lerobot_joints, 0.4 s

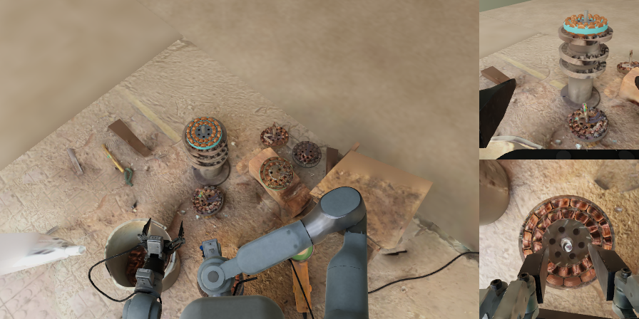R joints 17 78 -77 120 149 13 82, 273 61 305, 22 5 -98, 17 -98 -1, 39. L joints 102 -74 -33 -129 -14 13 -1, 424 217 390, 96 -13 -24, -13 -99 0, 101. Camera 38 -19 1558, 45 -1 -89, -4 -100 -1
{"right_j1.pos": 16.8, "right_j2.pos": 78.0, "right_j3.pos": -77.0, "right_j4.pos": 119.8, "right_j5.pos": 148.7, "right_j6.pos": 12.7, "right_j7.pos": 81.6, "right_grip.pos": 38, "left_j1.pos": 101.6, "left_j2.pos": -74.2, "left_j3.pos": -33.3, "left_j4.pos": -129.2, "left_j5.pos": -13.9, "left_j6.pos": 12.7, "left_j7.pos": -0.5, "left_grip.pos": 100}

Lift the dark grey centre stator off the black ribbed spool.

{"right_j1.pos": 18.1, "right_j2.pos": 79.9, "right_j3.pos": -79.4, "right_j4.pos": 117.6, "right_j5.pos": 150.4, "right_j6.pos": 13.3, "right_j7.pos": 78.7, "right_grip.pos": 37, "left_j1.pos": 101.6, "left_j2.pos": -74.2, "left_j3.pos": -33.3, "left_j4.pos": -129.2, "left_j5.pos": -13.9, "left_j6.pos": 12.7, "left_j7.pos": -0.5, "left_grip.pos": 100}
